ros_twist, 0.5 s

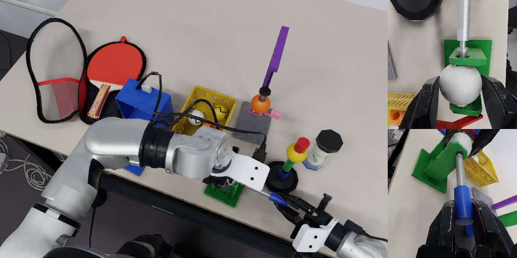R 303 -142 75, 28 92 -29, 72 0 70, 16. L 304 -28 78, 19 -23 -96, -98 -1 -19, 40. Camera 74 -59 687, 43 21 -88, 44 -90 0

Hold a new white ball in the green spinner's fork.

right_twist: {linear: {x: 0.000, y: 0.002, z: 0.000}, angular: {x: 0.02, y: 0.00, z: 0.02}}
right_gripper: {position: 0.000}
left_twist: {linear: {x: -0.003, y: 0.000, z: -0.003}, angular: {x: 0.00, y: 0.00, z: 0.00}}
left_gripper: {position: 0.033}
